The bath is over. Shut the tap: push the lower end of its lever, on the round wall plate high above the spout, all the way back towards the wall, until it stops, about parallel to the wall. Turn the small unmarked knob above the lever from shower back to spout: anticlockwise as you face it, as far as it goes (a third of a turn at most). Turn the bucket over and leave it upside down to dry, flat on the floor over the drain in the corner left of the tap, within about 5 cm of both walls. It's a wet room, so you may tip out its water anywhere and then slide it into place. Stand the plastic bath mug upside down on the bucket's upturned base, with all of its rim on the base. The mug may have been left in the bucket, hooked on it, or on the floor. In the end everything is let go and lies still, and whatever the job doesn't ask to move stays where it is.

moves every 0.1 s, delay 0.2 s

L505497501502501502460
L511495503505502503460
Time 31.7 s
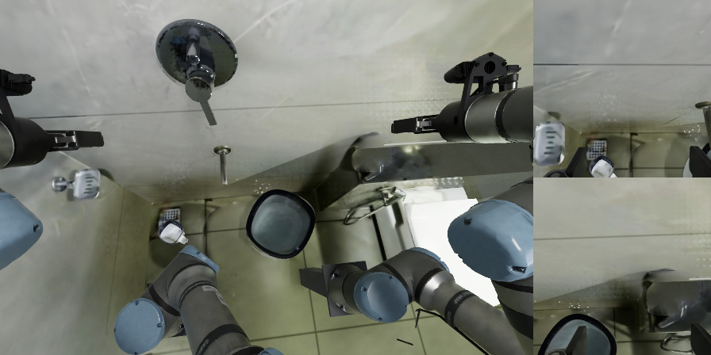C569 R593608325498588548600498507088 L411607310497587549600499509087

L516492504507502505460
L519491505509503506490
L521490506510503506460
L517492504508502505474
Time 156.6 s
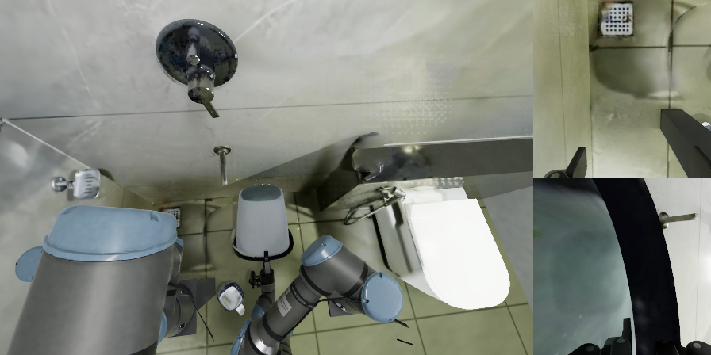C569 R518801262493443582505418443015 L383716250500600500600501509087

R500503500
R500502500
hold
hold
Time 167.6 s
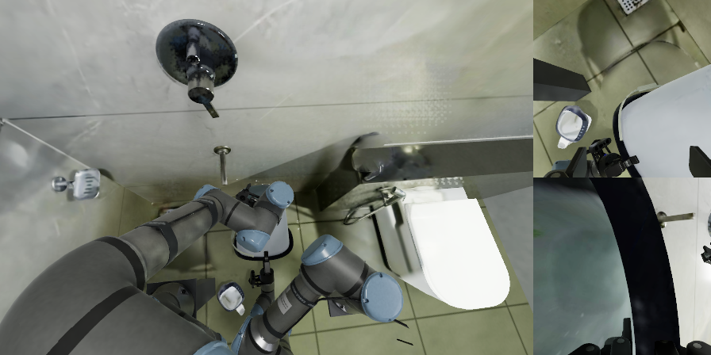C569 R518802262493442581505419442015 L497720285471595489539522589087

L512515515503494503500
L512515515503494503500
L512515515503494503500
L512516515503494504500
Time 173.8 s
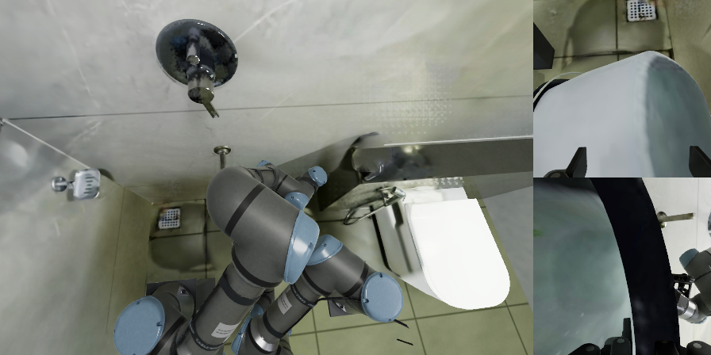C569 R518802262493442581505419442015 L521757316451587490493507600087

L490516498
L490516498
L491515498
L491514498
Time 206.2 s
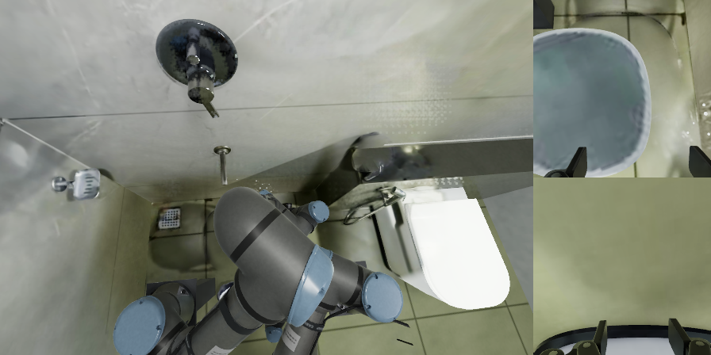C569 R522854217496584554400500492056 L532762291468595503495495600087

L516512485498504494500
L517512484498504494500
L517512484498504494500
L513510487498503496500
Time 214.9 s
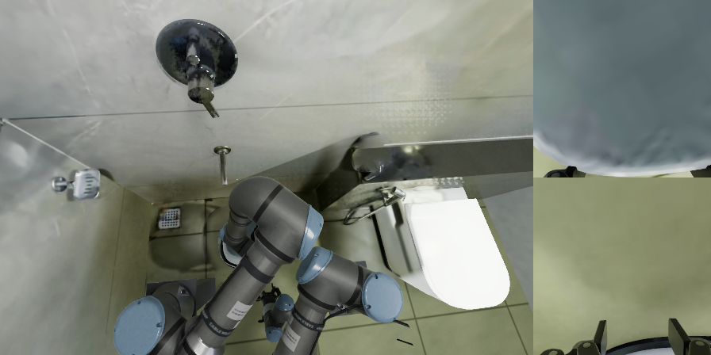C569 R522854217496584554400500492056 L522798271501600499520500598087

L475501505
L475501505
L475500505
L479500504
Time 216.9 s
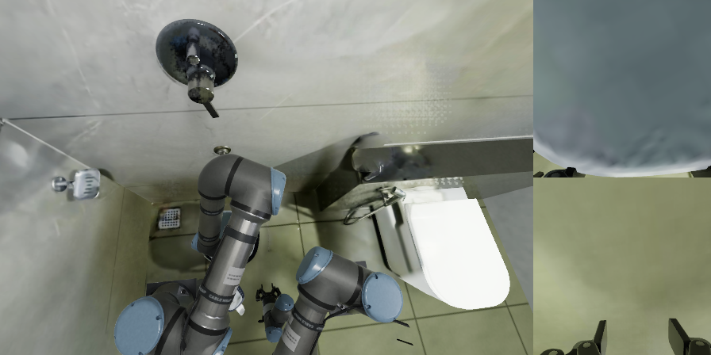C569 R522854217496584554400500492056 L495798277501600499520500598087

L479500504
L479500504
L477500504
L476501504
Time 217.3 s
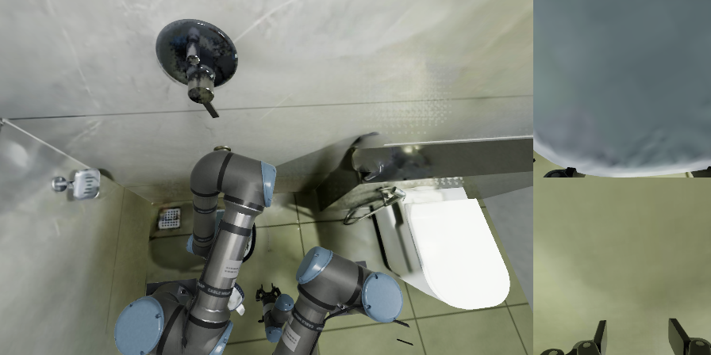C569 R522854217496584554400500492056 L490798278501600499520500598087

L475501504
L475500505
L475500505
L479500504
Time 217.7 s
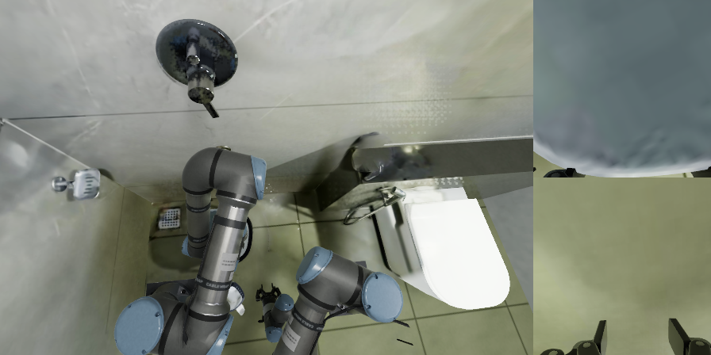C569 R522854217496584554400500492056 L484798279501600499520500598087

L479500504
L479500504
L477500504
L476500504
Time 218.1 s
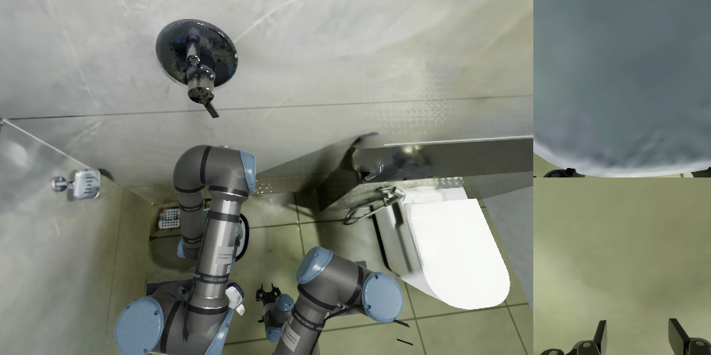C569 R522854217496584554400500492056 L479798280501600499520500598087

L475500504
L475500505
L475500505
L479500504
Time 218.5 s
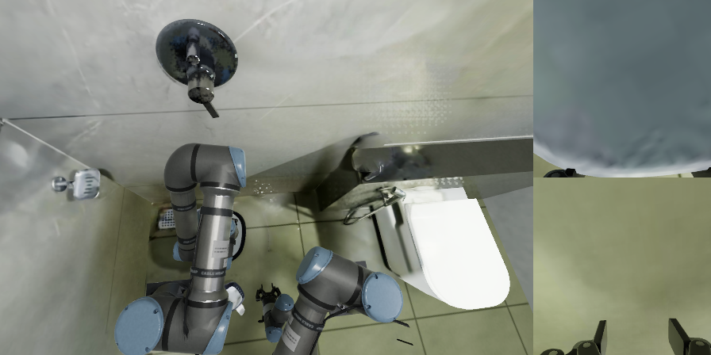C569 R522854217496584554400500492056 L473798281501600499520500598087

L479500504
L479500504
L477500504
L476500504
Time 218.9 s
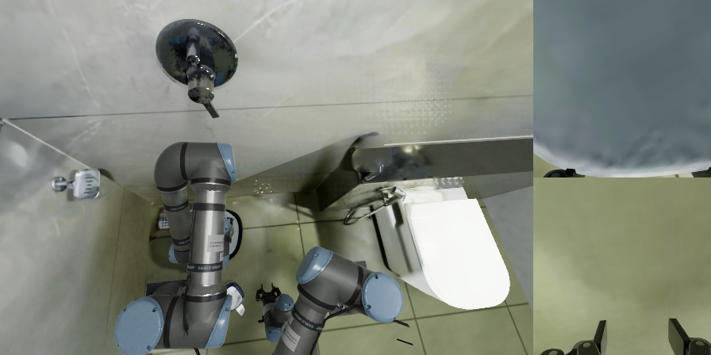C569 R522854217496584554400500492056 L468798282501600499520500598087

L475500504
L475500504
L475500505
L479500504
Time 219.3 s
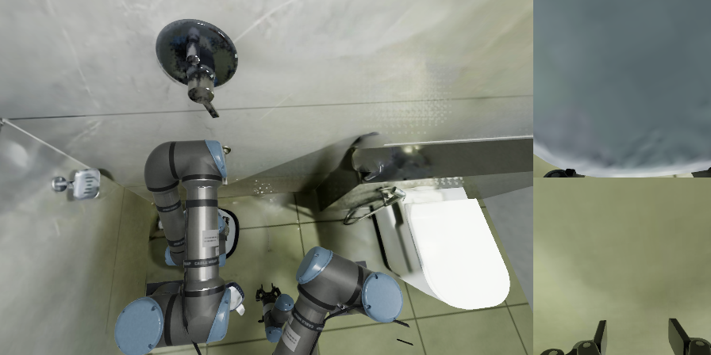C569 R522854217496584554400500492056 L462798283501600499520500598087

L479500504
L478500504
L477500504
L476500504
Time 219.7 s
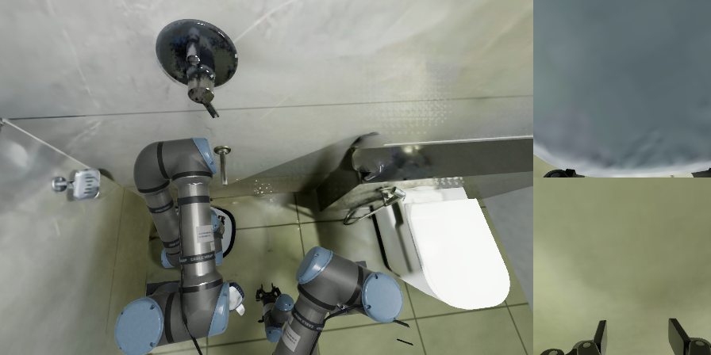C569 R522854217496584554400500492056 L457798285501600499520500598087

L475500504
L475500504
L475500505
L479500504
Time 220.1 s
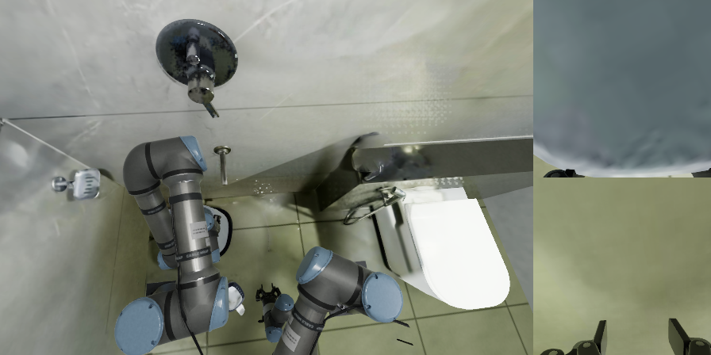C569 R522854217496584554400500492056 L452798286501600499520500598087

L479500504
L479500504
L477500504
L476500505
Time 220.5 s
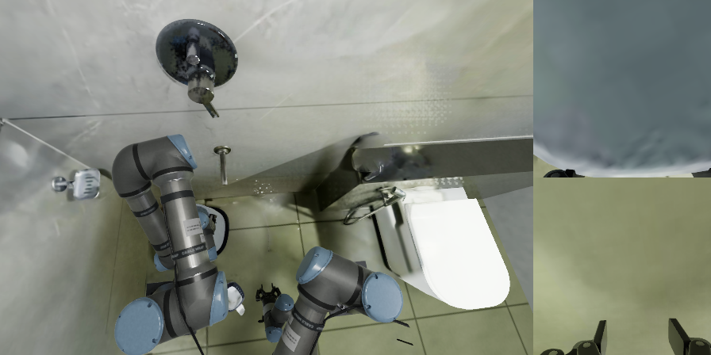C569 R522854217496584554400500492056 L447798287501600499520500598087

L475500505
L474500506
L474500507
L478499506
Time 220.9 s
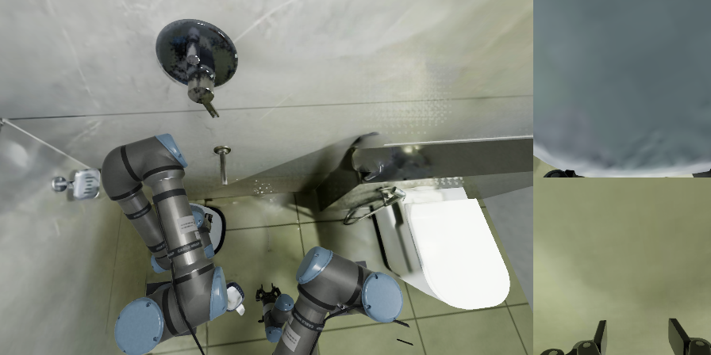C569 R522854217496584554400500492056 L441798287501600499520501598087

L478499506
L478499506
L476499506
L475500506
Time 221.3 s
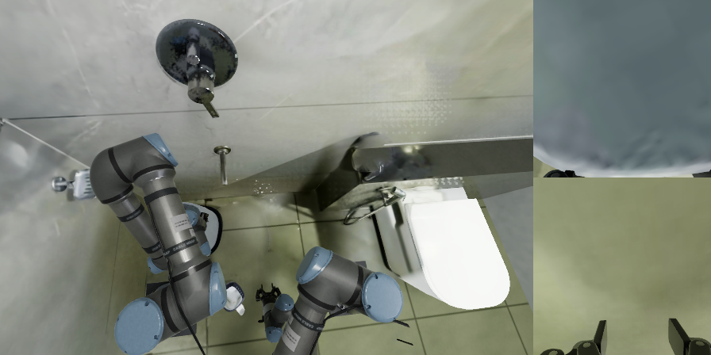C569 R522854217496584554400500492056 L436798288501600499520501598087

L475500506
L475500506
L477499506
L482499505
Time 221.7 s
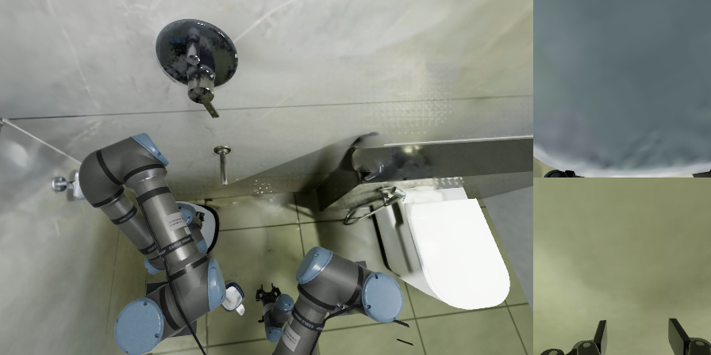C569 R522854217496584554400500492056 L431799289501600499520501598087

L484499505
L485499504
L485499504
L485499504
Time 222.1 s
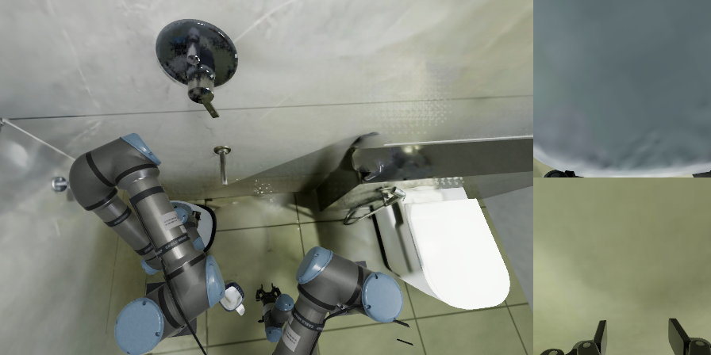C569 R522854217496584554400500492056 L427798290501600499520501598087

L486500504
L486500504
L487500504
L489499504
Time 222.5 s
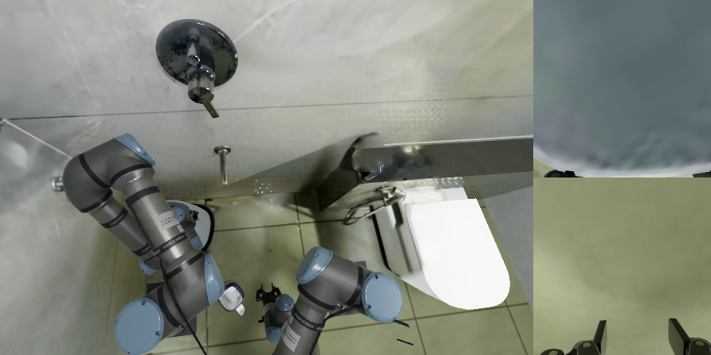C569 R522854217496584554400500492056 L424799291501600499520501598087

L490499503
L491499503
L492499503
L492499503
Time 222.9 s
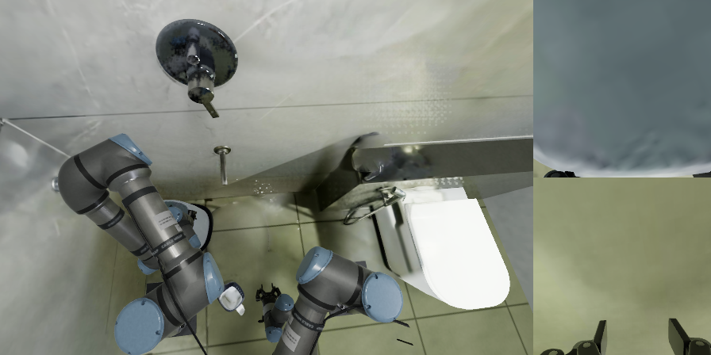C569 R522854217496584554400500492056 L422799291501600499520501598087

L492499503
L492499503
L493499503
L493499503
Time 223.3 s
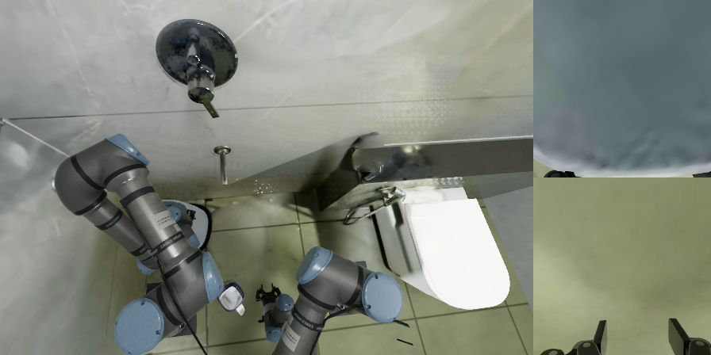C569 R522854217496584554400500492056 L420799292501600499520501598087

L494499502
L494499502
L494499502
L493499502
